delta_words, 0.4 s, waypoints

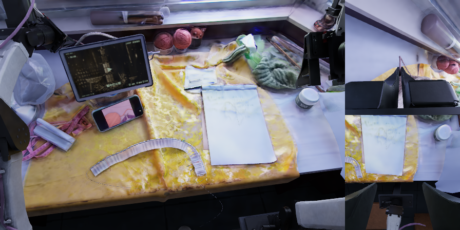R 335 400 319, -7 86 50, 99 2 12, 87. L -348 575 623, 12 58 81, 74 -59 32, 3. Camera 711, 2 87 49, 100 -2 0

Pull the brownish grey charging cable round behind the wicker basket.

R right 0 L down 26 near 4 tipnear 4 ccw 1 tipright 1 close 3
